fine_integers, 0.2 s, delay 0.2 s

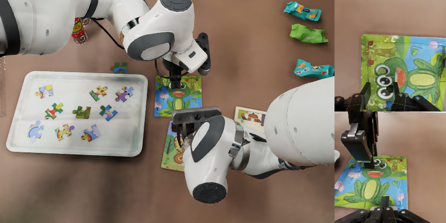R 393 -57 19, 78 9 -62, 11 -99 0, 0. L 501 -5 24, 0 0 -100, -100 -8 0, 39. Camera 8 -14 861, 42 3 -91, 4 -100 -1
39296,-5655,1920,-27845,-1565,-13412,0,50134,-503,2354,23040,-21345,-88,3927

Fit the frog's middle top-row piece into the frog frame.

38952,-5758,145,-28103,-1614,-13004,0,50184,-1527,2301,22503,-21862,-38,16
